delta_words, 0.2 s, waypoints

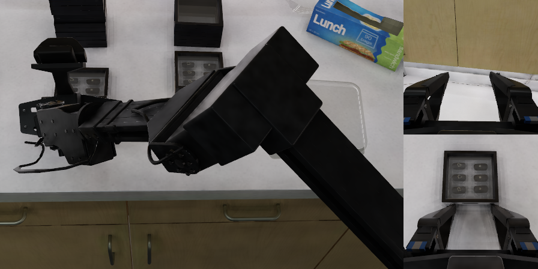R -139 686 485, -1 75 66, 100 -5 7, 58. L -367 213 219, -27 -10 96, 96 2 28, 65. Camera 701, 7 83 55, 100 -9 0

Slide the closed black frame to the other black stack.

R left 6 up 5 away 17 tipleft 2 close 1 L right 0 tipaway 0
